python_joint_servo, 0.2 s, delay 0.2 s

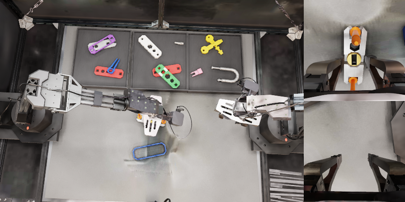R joints -2 -25 51 -2 64 107, 11 -269 102, -1 0 -100, -32 -95 0, 49. L joints 1 29 2 2 61 7, 12 18 15, 0 2 -100, -99 11 0, 36. Camera -164 10 1061, 23 1 -97, 5 -100 0
right.servo_j([-0.036, -0.432, 0.894, -0.027, 1.111, 1.873])
right.gripper.move(0.049)
left.servo_j([0.015, 0.513, 0.042, 0.035, 1.060, 0.129])
left.gripper.move(0.036)

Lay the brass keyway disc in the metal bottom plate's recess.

left.servo_j([0.014, 0.504, 0.035, 0.039, 1.066, 0.129])
